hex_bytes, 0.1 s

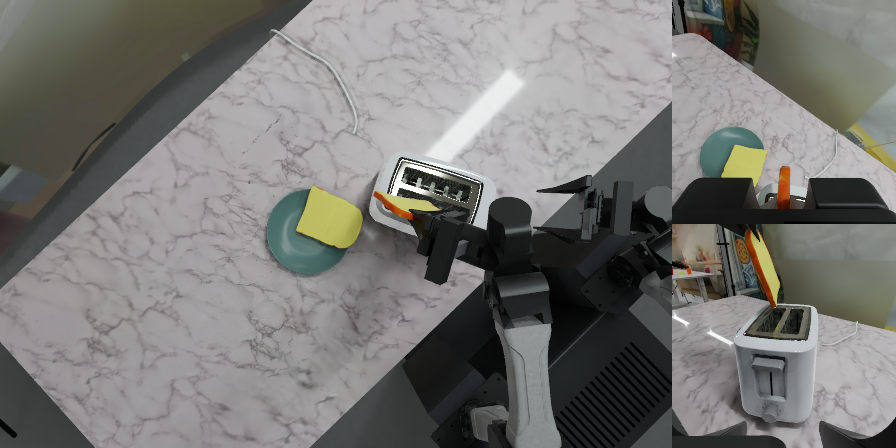R 383 1177 95, -98 14 11, 11 0 99, 68. L 119 1009 71, -82 44 36, 23 -32 92, 9. Camera 1320, -1 100 6, 100 1 0

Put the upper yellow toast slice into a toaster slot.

8008008008008008001517EB8197E28007EE832FFF
